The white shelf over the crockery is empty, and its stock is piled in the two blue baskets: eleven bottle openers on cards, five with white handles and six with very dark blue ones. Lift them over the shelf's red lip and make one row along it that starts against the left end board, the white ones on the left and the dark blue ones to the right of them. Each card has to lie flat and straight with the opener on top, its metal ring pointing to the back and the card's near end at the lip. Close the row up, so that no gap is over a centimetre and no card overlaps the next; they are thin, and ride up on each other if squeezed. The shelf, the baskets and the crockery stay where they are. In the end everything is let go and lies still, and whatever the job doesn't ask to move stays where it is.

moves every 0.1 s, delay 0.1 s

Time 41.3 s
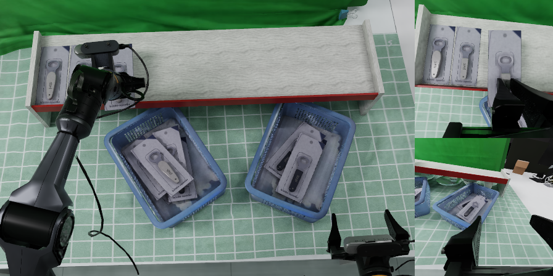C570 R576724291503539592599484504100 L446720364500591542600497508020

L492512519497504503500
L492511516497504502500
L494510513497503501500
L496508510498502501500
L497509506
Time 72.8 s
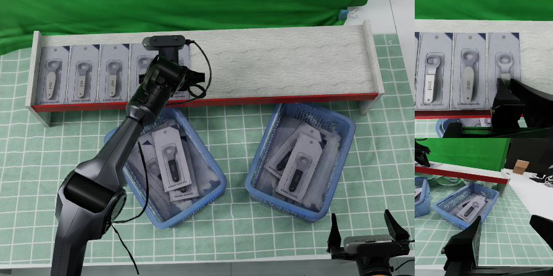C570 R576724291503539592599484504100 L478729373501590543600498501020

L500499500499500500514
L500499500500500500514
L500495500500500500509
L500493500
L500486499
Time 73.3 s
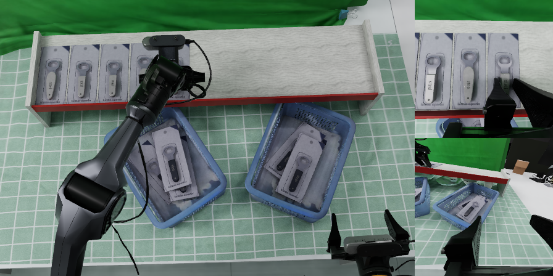C570 R576724291503539592599484504100 L478728373501590543600498501033

L500481499501499500500
L499479496503499498506
L500478494506499497506
L499483480504498497500
L499490469502496496500
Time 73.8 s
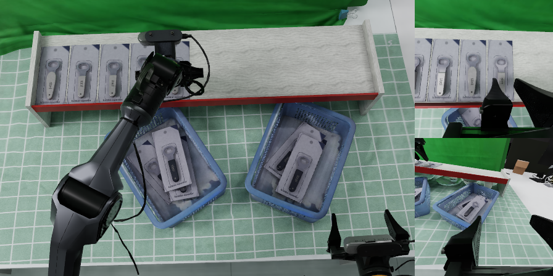C570 R576724291503539592599484504100 L477720372503588547600496502038

L500495465500496497500
L502498463499496497500
L501499461499496497500
L500500459499495497500
L500503458501495497500
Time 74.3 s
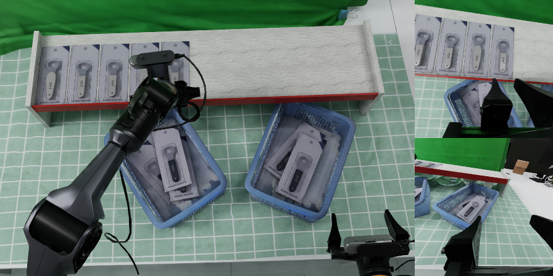C570 R576724291503539592599484504100 L476718356503589546599492509038

L501506458502495496500
L501508460502495496500
L501516466502496496500
L501524470502496496500
L501524478502497497500
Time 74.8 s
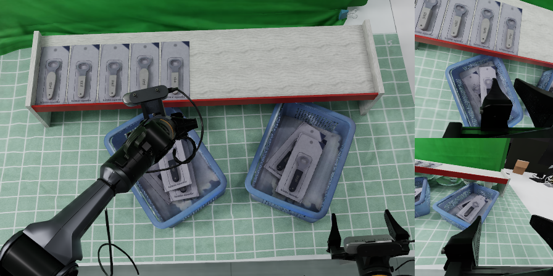C570 R576724291503539592599484504100 L475721339504588547598487517038

L502528481502497497500
L502530482502497497500
L503528484502498498500
L503526486502498498500
L503522488502499498500
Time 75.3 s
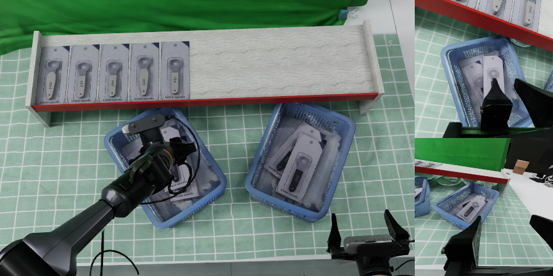C570 R576724291503539592599484504100 L474733330504587549596483522039

L502520489502499498500
L502517491
L503514492501499499500
L503510495
L502510495
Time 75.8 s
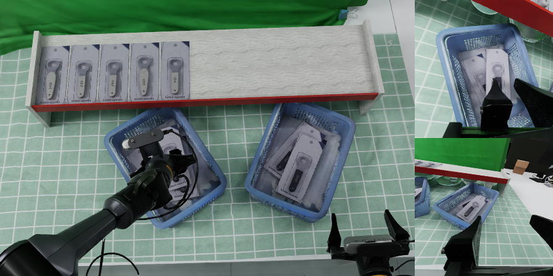C570 R576724291503539592599484504100 L474740327505586551595480524039

L502511495
L502512494
L501513494500501501500
L501513494
L501511495499500501500
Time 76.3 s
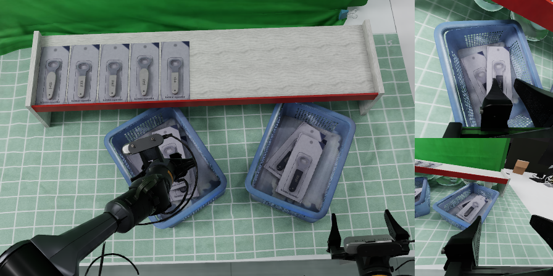C570 R576724291503539592599484504100 L474742325505585552594479525039

L502509496
L502507497
L501507497
L501506497
L501506497
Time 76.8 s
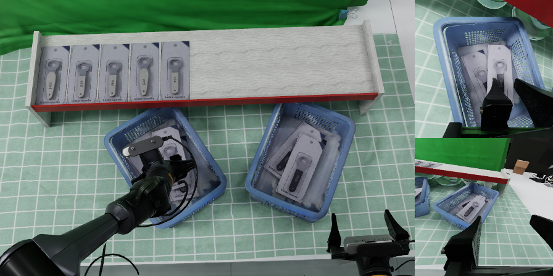C570 R576724291503540592599484504100 L474743325505585552594478526039

L501505498
L500503499
hold
hold
hold
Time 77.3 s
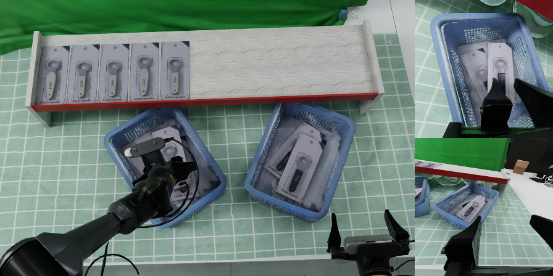C570 R576724291503540592599484504100 L475744324505586551595480525039

L502506501
L504512502
L505515502499501500500
L506515501
L505513501
L503512501
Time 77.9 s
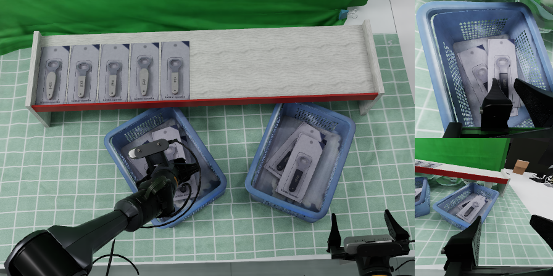C570 R576724291503540592599484504100 L476749325504586550595481524039

L502508501
L502504500
L501502500500500500495
L501502499500500500495
L500502499500500500491
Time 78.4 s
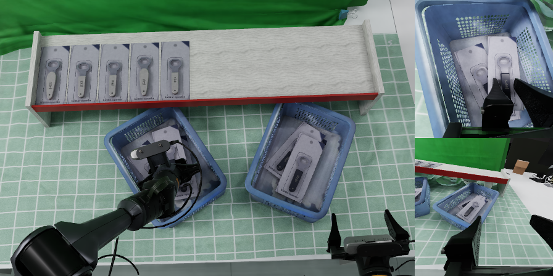C570 R576724291503540592599484504100 L476751325505586551595480524036

L500502499499500500491
L500502499499500500491
L500502499499499500491
L499492499500499500491
L498483498500499500491
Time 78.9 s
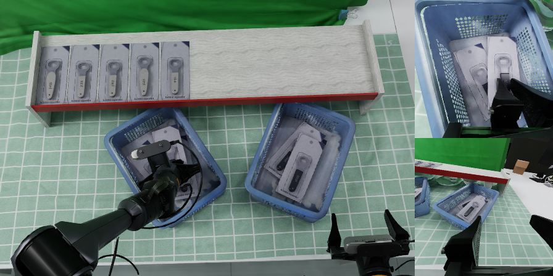C570 R576724291503540592599484504100 L477751325505586551595480524021

L496470497500500500491
L494457498501500500495
L494448501503499500495
L494445502505499500495
L495439503510499501505
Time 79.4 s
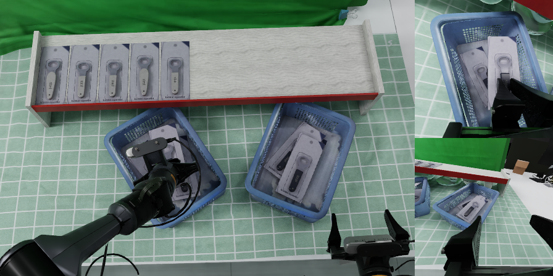C570 R576724291503540592599484504100 L475741323505586550595481524020

L497434502514500502500
L499441503514500502500
L499451505512499502500
L498467505508499501500
L498478504506499500500
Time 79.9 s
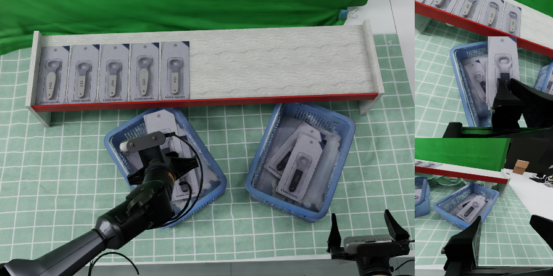C570 R576724291503540592599484504100 L475723323502580560596482520020

L498484504504499499500
L498486503504499499500
L498487503503499499500
L498487503503499499500
L499489503503499499500
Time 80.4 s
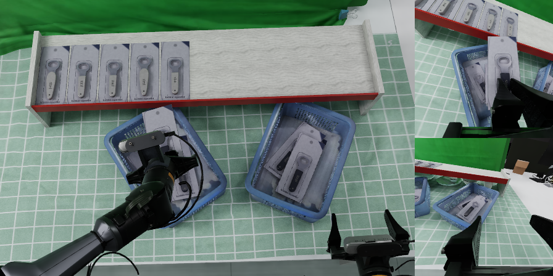C570 R576724291503540592599484504100 L475720323502578562596482520020

L499493503
L500496502
hold
hold
hold
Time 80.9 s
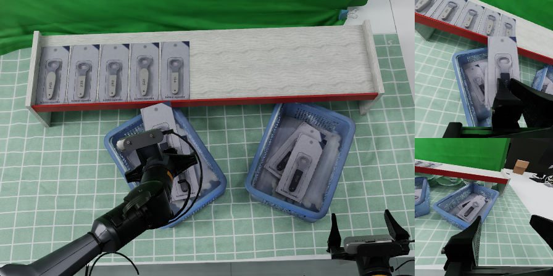C570 R576724291503540592599484504100 L474718324502577564596480520020

hold
L504500507499501500500
L507499515499502501500
L512501526499503503500
L515504534498503505500
L514506534498503505500
L515506535498504505500
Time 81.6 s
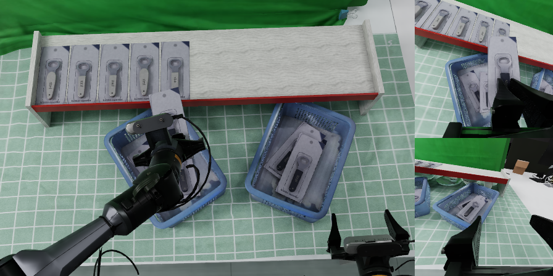C570 R576724291503540592599484504100 L479716333502576565597483517020

L515506537498504505500
L516506538497504505500
L517506539497504504500
L517507538497504504500
L517507538497504504500
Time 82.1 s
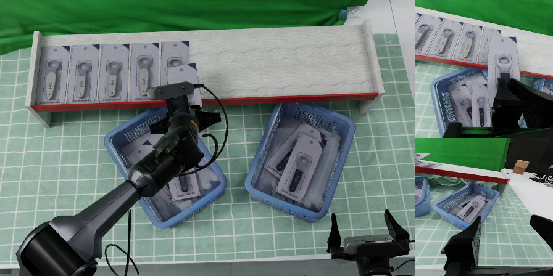C570 R576724291503540592599484504100 L487717349501577563599488512020

L518508538497505504500
L518508538497505503500
L517508536498504503500
L510508525498503502500
L507511521497503503500
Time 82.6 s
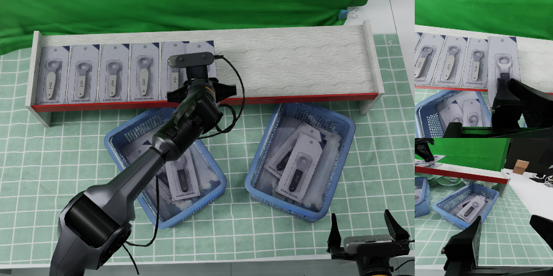C570 R576724291503540592599484504100 L495718365502578562600493506020

L506513520496502503500
L505514519496502503500
L504514516496502502500
L503513513496502502500
L501510510497501501500
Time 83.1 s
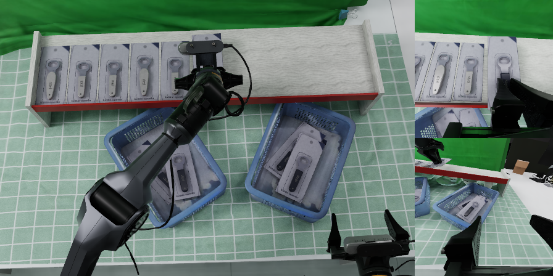C570 R576724291503540592599484504100 L498721372501580559600497503020

L499511506497501501500
L497512504497501501500
L496513503496500501500
L496513503496500501500
L496513502496500501500
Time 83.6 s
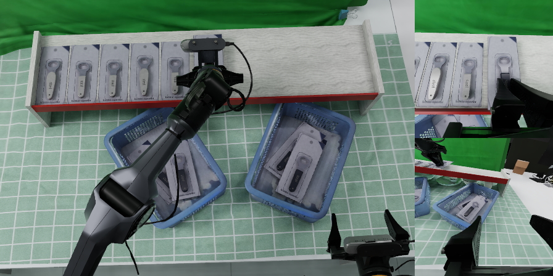C570 R576724291503540592599484504100 L498724374500582557600499502020

L497510502
L498507502
L498505502
L498505502
L498505503
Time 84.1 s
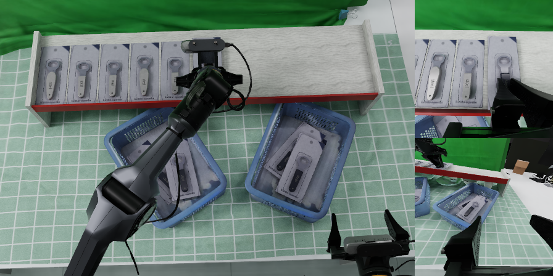C570 R576724291503540592599484504100 L498726374499584555600500502020

L499504502
L500503502
hold
hold
hold
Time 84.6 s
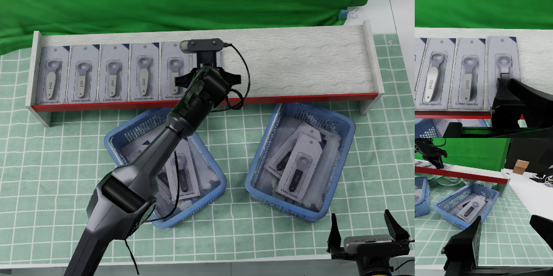C570 R576724291503540592599484504100 L497728374499584554600500502020

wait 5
L497501498
L495501496
L496501497
L498499499
L499499500
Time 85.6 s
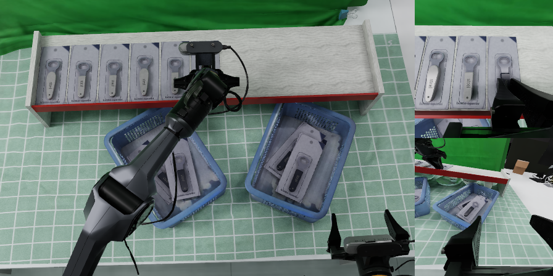C570 R576724291503540592599484504100 L497729373499585553600500501020

L499500500
hold
hold
L498500499
hold
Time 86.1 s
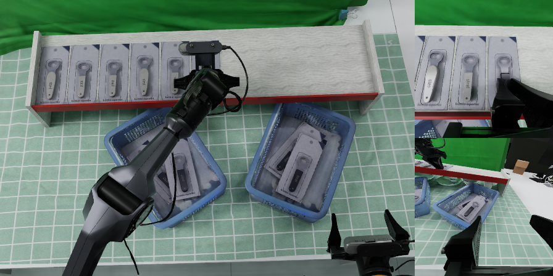C570 R576724291503540592599484504100 L497729373500584554600499501020

hold
hold
hold
hold
hold
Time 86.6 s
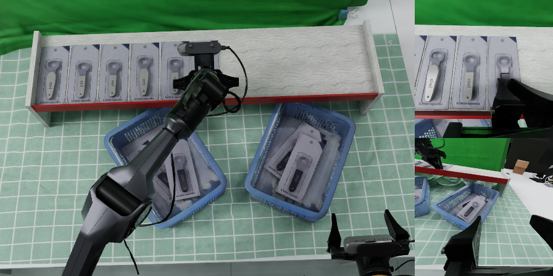C570 R576724291503540592599484504100 L496729373499584554600500502020

hold
L501499500500500500514
L500499500500500500514
L500495500501500499509
L500492500
L500486500
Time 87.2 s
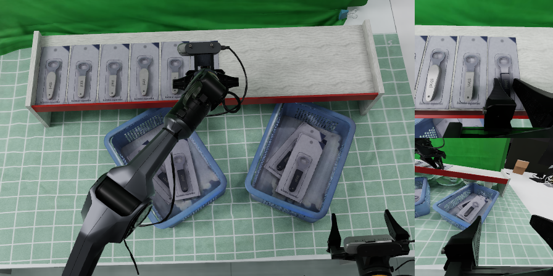C570 R576724291503540592599484504100 L496728373499584554600499502033

L501481500501500499500
R494500502494498502460 L498476499504500498500
R488499505489496505460 L496477497505500497500
R483497507486496506460 L483483491504500498500
R481496508485495507475 L472488487
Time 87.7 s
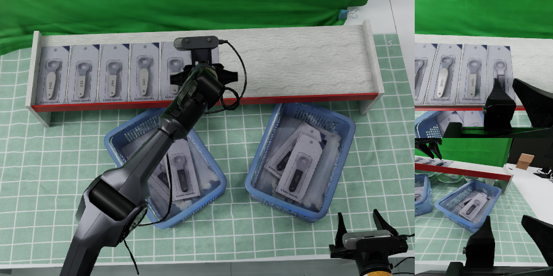C570 R574725291500547588599487507059 L495720372501581558600497502033

R481497508486495506488 L466493485
R480500508485496504500 L463495485500500500500
R479502509485497503500 L463496484
R479502509484498503500 L462497483499501501500
R488501507490500501500 L475498489
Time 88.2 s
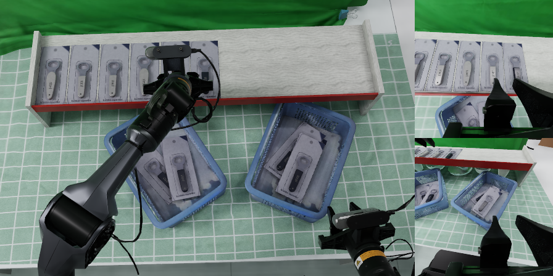C570 R565724295488564576599498517041 L481717365501581559600497503033

R486501509490500500500 L475499488
R480503512487499499500 L471499485499501500500
R473503515485499500500 L465499481498501500500
R482502511490499500500 L475499488
R479503512491499499500 L476499488
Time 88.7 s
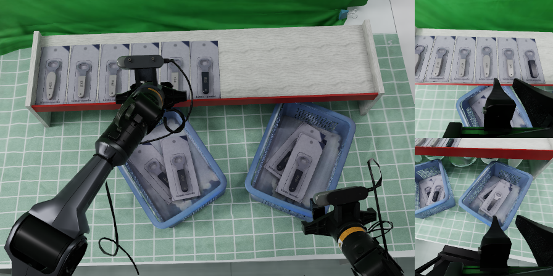C570 R557725299486576563598502519041 L467715359500581558600498502033

R471505514489499499500 L472500486498501500500
R463505518488499499500 L467500482
R474503514491500499500 L475500487
R474503513493500499500 L476500487
R469504513493500499500 L474500486499501500500
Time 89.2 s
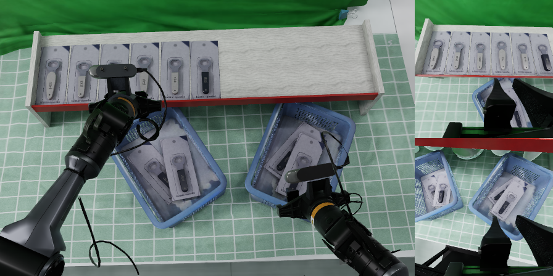C570 R545727305486584552598503520041 L455714353500582557600499502033

R463505515492500499500 L470500484
R472504511494500499500 L477500488
R472504510495500499500 L479500489
R468505510496501500500 L477500488
R462505512496501500500 L473500486499500500500
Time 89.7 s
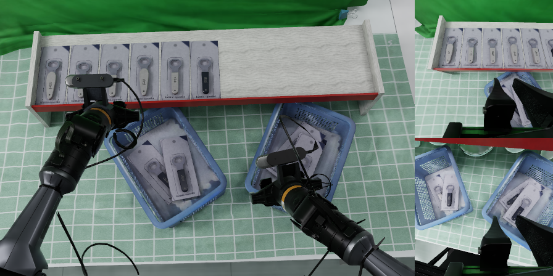C570 R531728310486588545598504522041 L444713347500583556600500501033

R472504508497501500500 L480500490
R472504508 L480500490
R468504509498500499500 L477500488
R462505512498500499500 L473500486
R472503509 L481501489
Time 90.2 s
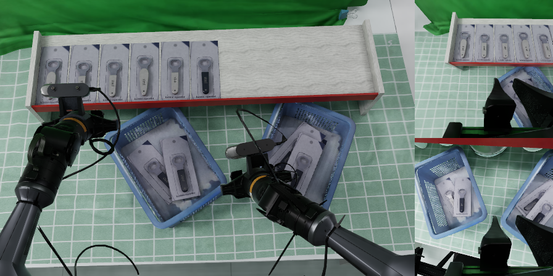C570 R516730314485590542597507521041 L433713341499583556600500502033

R472503507499500500500 L481500490499501499500
R468504506 L478500488
R462504507499500501500 L473500486
R471503505 L480501488
R471504504500500500500 L481502488
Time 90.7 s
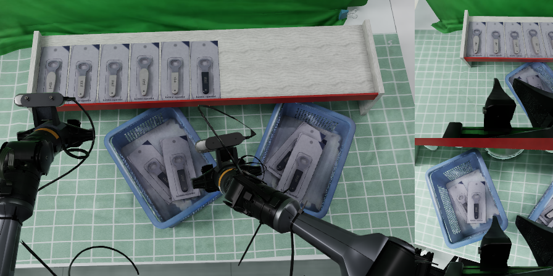C570 R502732318483590541597509522041 L422711336499583556600500502033

R467505504500501501500 L478502486499501499500
R461505505 L474502484
R471503504500500500500 L481502487
R480511503 L483502488498502499500
R487517503501500499500 L483503487498502499500
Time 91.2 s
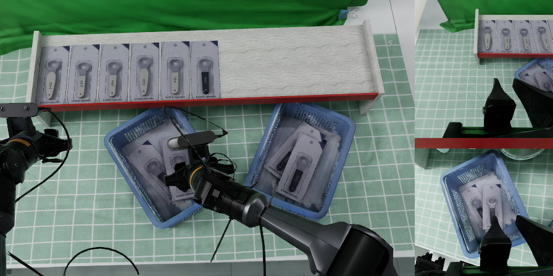C570 R488734319480589540597512522041 L412711331499582557600501502033

R488520503 L482503487
R488516503501500501500 L486503489
R488512503 L490502491498501498500
R491506503 L496502494498501498500
R494505502 L497502495498501498500
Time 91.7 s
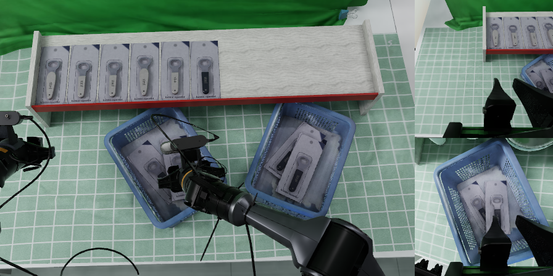C570 R484742320481590540597511521041 L405711327498583556600501501033

R496505502 L497502495
R497506501 L496501495
R498508501 L497501496
R499510500 L497501496
R501510499 L498501496
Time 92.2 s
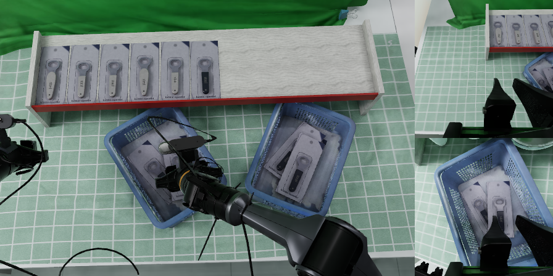C570 R482744320480589541597513521041 L402711326498583556600502501033

R502508499 L500501497
R501506499 L503501499
R501504499 L504502499
R501503499 L504501500
R501503499 L504501500
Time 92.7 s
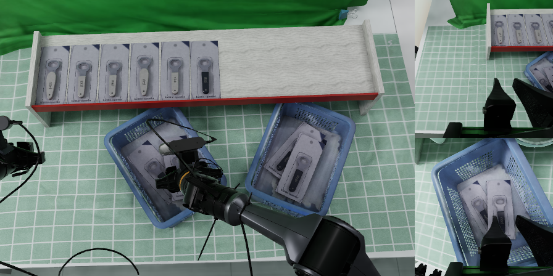C570 R482745320480589541597513521041 L401711325498583556600501501033

R501503499 L503501500
R501503499
R501502499
hold
hold
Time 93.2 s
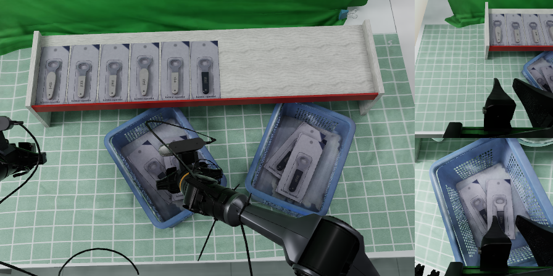C570 R483746320480589541597512521041 L402711325500583555600499500033

hold
R498508499499500499500
R496516497498499498500
R495518498
R495516499
R495512501
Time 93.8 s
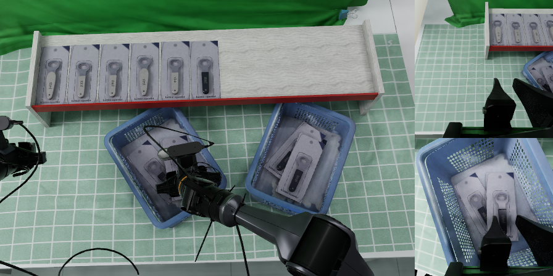C570 R482752319482591539597509522041 L401711325500583555600499500033

R496511501
R498508501
R500504500
R501503500499500500495
R501503499499500500495
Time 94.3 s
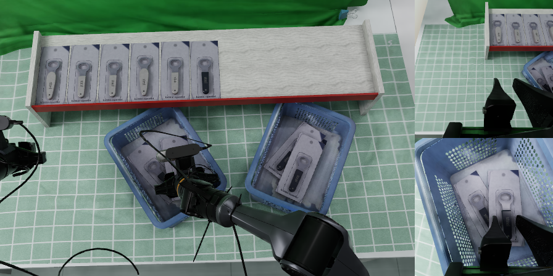C570 R481754319481590540597511522040 L401711325500583555600499500033

R501503499499501499491
R502503499499501499491
R502503499499501499491
R502502499499501499491
R501494499499501499491
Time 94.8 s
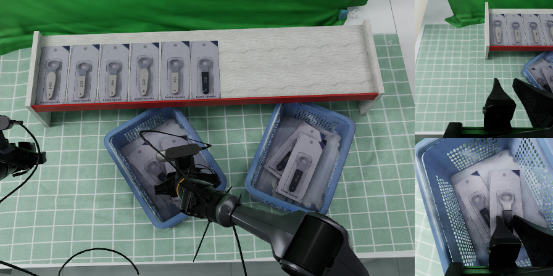C570 R481754320481590540597511522024 L401711325500583555600499500033

R500487499499501499491
R497475498500500500491
R494463498501500501495
R492453499501500502495
R490447500502499503495
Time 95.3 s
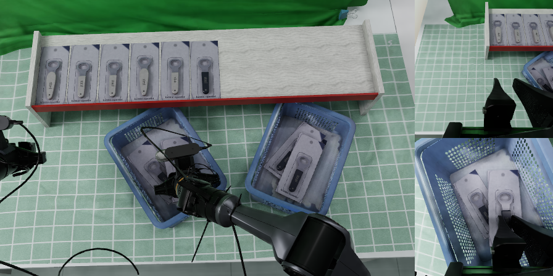C570 R481751318484591538597508521020 L401711325500583555600499500033

R492444502504500503505
R494443504507501502500
R499440509511503502500
R503436513514505502500
R504444514514505502500
